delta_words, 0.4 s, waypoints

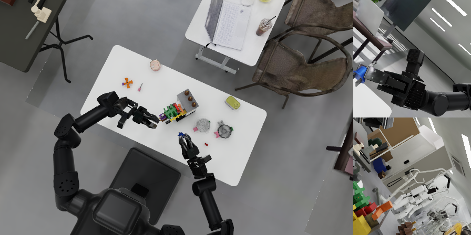R 38 1119 -2, -42 -5 90, 77 51 39, 26. L -111 1063 69, 88 6 -47, -35 74 -57, 39. Camera 1383, 0 100 10, 100 0 0

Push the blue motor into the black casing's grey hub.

R left 49 up 44 away 4 tipaway 10 ccw 11 tipleft 9 close 11 L left 6 down 4 near 19 tipnear 16 ccw 3 tipright 5 close 1
